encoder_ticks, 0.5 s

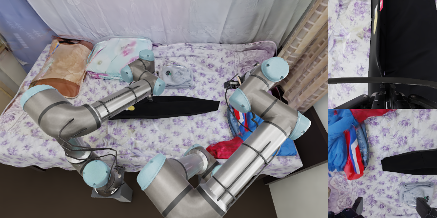R joints 44 -127 110 -94 -69 -42, 373 -357 422, 49 0 -87, 0 100 0, 88. L joints 52 -83 100 -101 -96 48, 458 80 193, -16 -2 -99, 98 8 -16, 9. Camera -190 -33 1071, 55 3 -83, 4 -100 -1
2552,598,3303,973,1261,1571,88,2645,1108,3185,903,953,2595,9

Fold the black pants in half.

2552,598,3303,973,1261,1571,88,2686,1188,3098,954,934,2644,0
